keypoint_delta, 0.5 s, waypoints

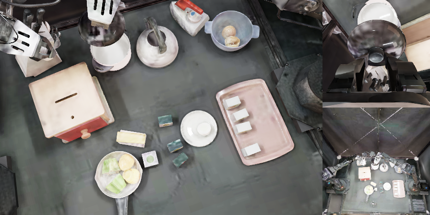R -155 523 359, -40 92 1, -6 -1 -100, 27. L -279 537 283, 31 92 25, -87 18 46, 35. Camera 709, -2 97 26, 100 2 0

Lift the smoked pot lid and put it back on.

R604480551517505503507505526 L593532562484499499457518495
